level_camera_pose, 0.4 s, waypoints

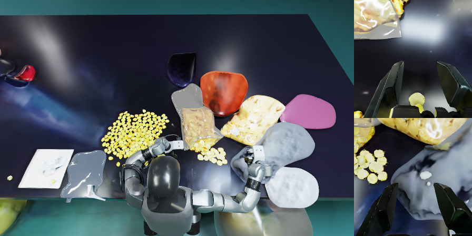R 386 973 345, 0 81 58, 100 1 -2, 49. L -15 1062 416, 46 89 2, 4 0 -100, 45. Camera 1127, -1 85 53, 100 1 0
R596743336500581558600501498049 L496766354546589502504500400045

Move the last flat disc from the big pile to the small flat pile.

R596743336500581558600501498050 L473769353526596506524500403045
